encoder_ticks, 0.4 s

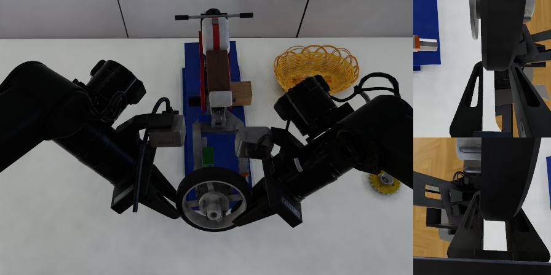R joints 36 107 -82 52 54 -34, 180 -33 156, -35 73 -59, 85 -1 -52, 22. L joints -32 109 -92 68 -51 43, 187 62 169, -37 -69 -62, -86 0 51, 27. Camera 37 12 684, 45 1 -89, 2 -100 0
2456,3270,1112,2640,2667,1662,22,1681,3287,997,2825,1465,2533,27

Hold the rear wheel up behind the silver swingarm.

2456,3270,1112,2638,2667,1662,0,1662,3296,999,2806,1464,2508,29
